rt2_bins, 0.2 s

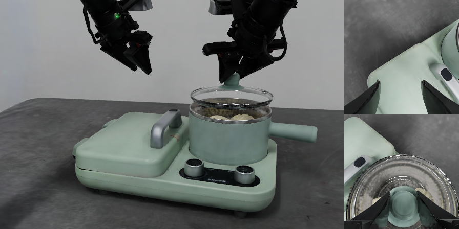R 340 -75 202, 50 35 -79, 58 -81 1, 30. L 388 115 206, 43 -35 -83, -63 -78 0, 45. Camera -332 -79 337, 94 16 -30, 17 -99 0

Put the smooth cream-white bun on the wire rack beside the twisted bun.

0 128 128 120 128 128 128 255 128 128 128 128 128 128 122
